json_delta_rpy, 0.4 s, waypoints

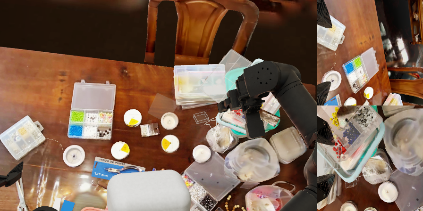R 510 -221 194, 14 6 -99, -31 95 1, 53. L 265 449 221, 75 -30 -59, -36 -93 2, 92. Camera -29 -44 1565, 35 4 -93, 12 -99 0

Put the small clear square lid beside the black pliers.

{"right": {"position": {"x": -0.3, "y": 2.3, "z": 0.7}, "rotation": {"roll": 0.1, "pitch": 0.0, "yaw": 0.0}, "grip": 0.36}}
